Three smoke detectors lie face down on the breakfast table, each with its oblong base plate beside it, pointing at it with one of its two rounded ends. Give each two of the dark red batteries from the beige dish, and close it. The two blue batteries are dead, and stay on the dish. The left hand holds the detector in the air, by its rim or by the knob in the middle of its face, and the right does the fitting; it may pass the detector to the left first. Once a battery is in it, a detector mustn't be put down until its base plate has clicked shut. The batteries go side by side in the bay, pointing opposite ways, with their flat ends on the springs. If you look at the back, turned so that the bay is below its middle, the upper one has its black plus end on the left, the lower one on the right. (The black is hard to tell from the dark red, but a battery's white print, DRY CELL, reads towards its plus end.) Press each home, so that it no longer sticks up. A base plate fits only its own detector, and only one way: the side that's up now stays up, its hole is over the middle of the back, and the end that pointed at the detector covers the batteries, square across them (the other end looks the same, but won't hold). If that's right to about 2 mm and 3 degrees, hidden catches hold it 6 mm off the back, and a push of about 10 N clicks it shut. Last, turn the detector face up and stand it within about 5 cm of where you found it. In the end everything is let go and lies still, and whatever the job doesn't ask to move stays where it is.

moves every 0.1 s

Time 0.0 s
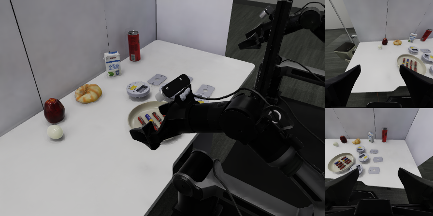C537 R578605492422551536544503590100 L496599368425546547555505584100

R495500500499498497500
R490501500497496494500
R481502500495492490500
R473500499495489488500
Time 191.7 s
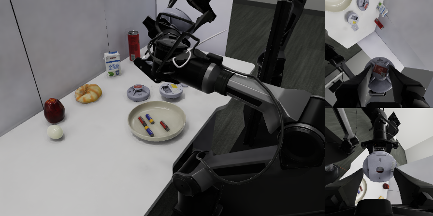C537 R515562425449544427427433511077 L508568418500517599426434512042

R498500497 L501502499
R498501497 L503502499
R498502497 L504502500
R502499502 L505501500
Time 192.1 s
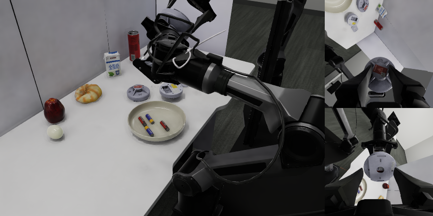C537 R515562425448544427426433512077 L507568418499517598425434511042

R506496506 L503500500
R513491515 L503500500
R520486523 L502500500
R520485525
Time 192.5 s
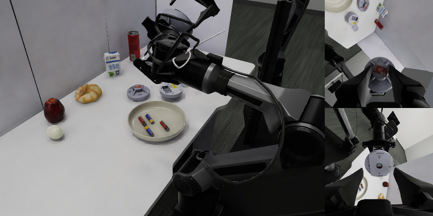C537 R519559430448544427426434513077 L508568418500517598425435512042

R519487522
R519487521 L502504504498503506490
R520485522 L504509508496505512490
R519486519 L506517515492510523490
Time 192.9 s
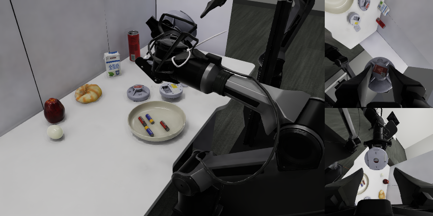C537 R524555438448545427426434513077 L511570419505521598431430519042

R518488515501499501500 L504523521490513531490
R512493508 L505530529490516538490
R507496503 L507535535490519542490
R503498501 L510542540490521544490
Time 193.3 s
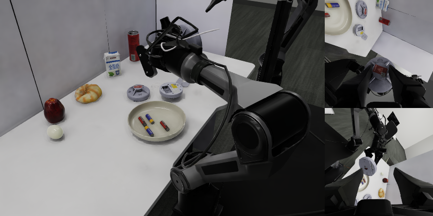C537 R527553441448545427426434512077 L515581428516537591468414540042

R502499500 L512547543491522545490
R502499500 L514553544492523545490
R502499500 L514557545493523545490
L514557543495524545490
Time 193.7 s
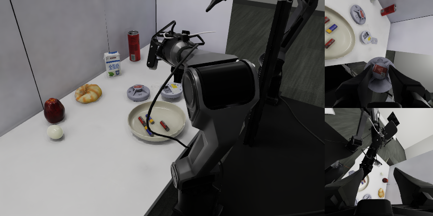C537 R527552441448545427426433512077 L522601441520558579522419554042

L513556541497525545490
L512549538501526545490
L512543537504527545490
L512536536507528544490
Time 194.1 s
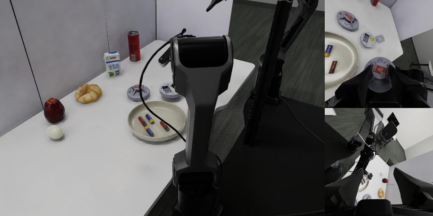C537 R528552441448544427426433512077 L528621452514570570570443542042

L512532536509529544490
L513529534510529541490
L515527533512529539490
L515527529512526533490
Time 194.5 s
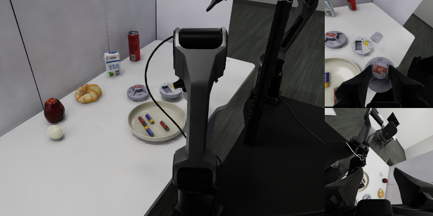C537 R528552441448544427426433512077 L532635460508571570597478511042

L515527526512524528490
L512522519510517518490
L510518514508512510490
L507508509507506505490
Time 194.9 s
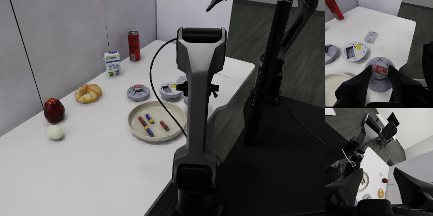C537 R528552441448544427426433512077 L535645464508569572600497492043

L504501506506503502490
L503496505505502501490
L502494505504501501490
L502495504504501501490
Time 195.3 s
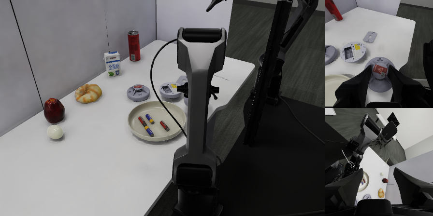C537 R528552441448545427426433512077 L535645465508568573600497491043

L502495504504502501490
L501495504503501500490
L501497502
hold
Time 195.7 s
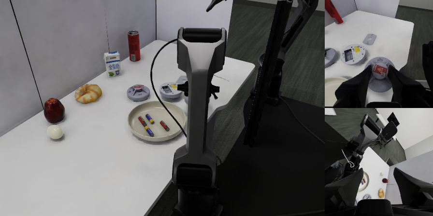C537 R528552441448545427426433512077 L536644465509566574599498490043

hold
L498509500501500500490
L497519499501501501490
L497524498
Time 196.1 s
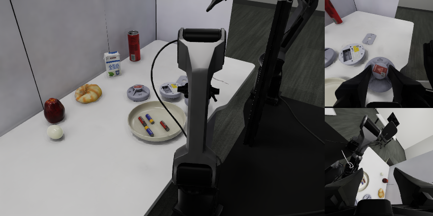C537 R528552441448545427426433512077 L536648465509566575599499489043

L497524498
L497518499
L498513500
L498508500
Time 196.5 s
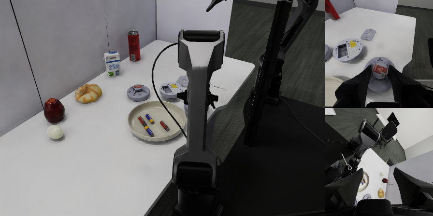C537 R528552441448545427426433512077 L536653465509565575599499489043

L497506500
L497506499
L497506498
L497505497
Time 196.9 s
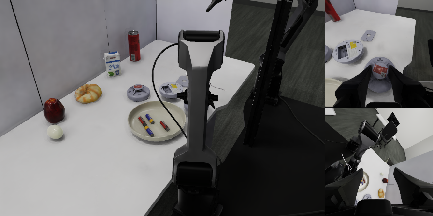C537 R528552441448545427426433512077 L536653466509564576599499488043

L497505497
L498505497498499500520
L499504497498500500520
L499504498499500500515
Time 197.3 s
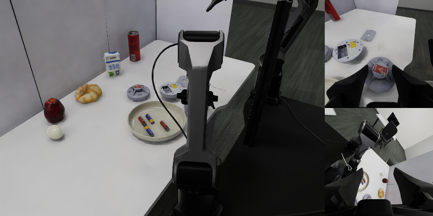C537 R528552441448545427426433512077 L536653466509564576599499489060

L499503498
L500502498
hold
hold
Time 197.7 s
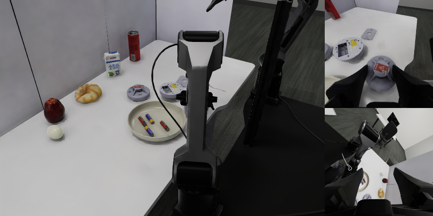C537 R528552441448545427426433512077 L535654465509565575599499489061

L500492498
L500485495
L501474494499500499500
L502467493498500498500
L494460483494496495500
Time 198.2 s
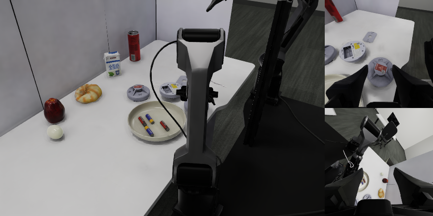C537 R528552441448545427426433512077 L535646463509566575599497490061

L486455474491492493500
R497510505500504495500 L472464456486482488500
R494521510500507490500 L461478442480474484500
R490538519500514482500 L462495433477469479500
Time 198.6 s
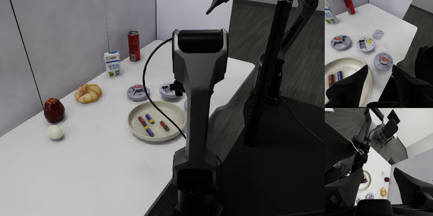C537 R527556443449548429422439515077 L526634450505574567598484511061

R487550527500519477500 L467505430476465475500
R486561534500525472507 L478508432478465471500
R486566539500529470507 L486508436481465469500
R486570542500533470506 L494502444485465468500
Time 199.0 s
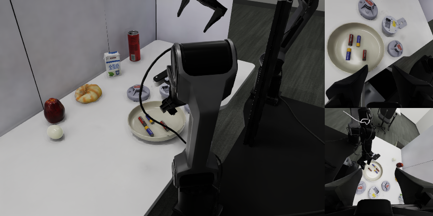C537 R525575452450564442414465536084 L518636428505586550577464553061

R486572543500535470500 L499497451489465467500
R484574544500537472505 L498481464496464467500
R484574545500538473500 L495468474502464468500
R485573545501539476506 L486450485510464472500
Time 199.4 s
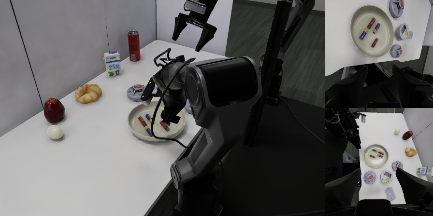C537 R522599465455581462428492569090 L515629416513584553532446578061

R486572544503539478500 L478438491516464476500
R492573543504536481505 L473430493519464479500
R496573542505533483500 L470426492521465481500
R500571537506528486505 L474431489522466479500
